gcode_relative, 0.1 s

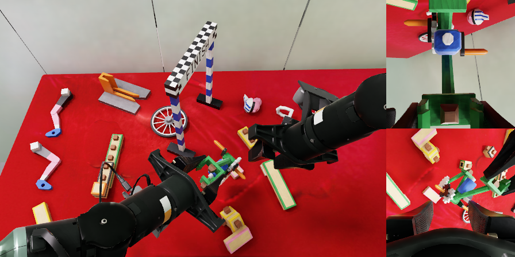R 222 -122 245, 10 44 -89, 8 89 45, 49. L 206 -17 227, 63 -61 -49, 74 67 12, 42. Camera 13 -3 693, 52 3 -85, -1 -100 -4

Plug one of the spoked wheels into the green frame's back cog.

T1 G91 G1 X2.1 Y11.0 Z-0.4 A2.1 B3.8 C-5.6 S49.0
T2 G91 G1 X-4.4 Y-0.7 Z6.4 A1.7 B-3.2 C-1.1 S0.0
